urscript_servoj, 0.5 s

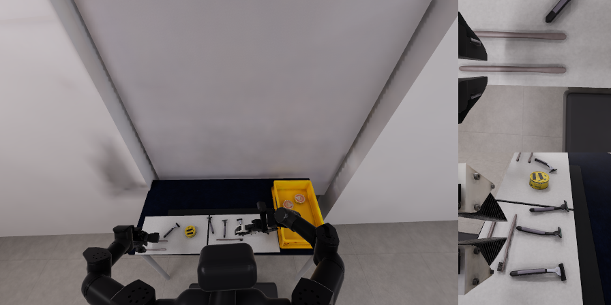R joints -57 -38 84 -68 -115 45 -3, 467 -44 120, 10 62 -78, 14 -78 -61, 27. L joints -55 61 -97 -57 3 -2 -42, 396 534 59, 7 1 -100, -100 -3 -7, 22. Camera -55 -47 1398, 69 4 -73, 2 -100 -4
servoj([-1.0030, -0.6582, 1.4578, -1.1800, -2.0120, 0.7832, -0.0470]) # right
rq_move(170) # right
servoj([-0.9521, 1.0587, -1.6849, -0.9983, 0.0519, -0.0417, -0.7322]) # left
rq_move(188) # left

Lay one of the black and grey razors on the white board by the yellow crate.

servoj([-1.0389, -0.4974, 1.5051, -1.0160, -1.8910, 0.7406, -0.2614]) # right
rq_move(167) # right
rq_move(185) # left
